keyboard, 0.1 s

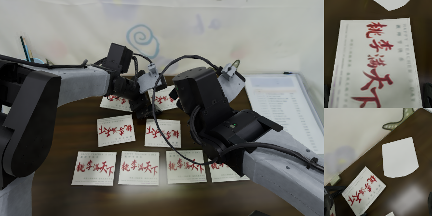R 124 422 279, 16 61 78, 81 37 -45, 98. L 9 566 356, 68 70 19, 27 0 -96, 98. Camera 580, 5 87 49, 100 -6 0

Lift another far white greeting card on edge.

L> x5
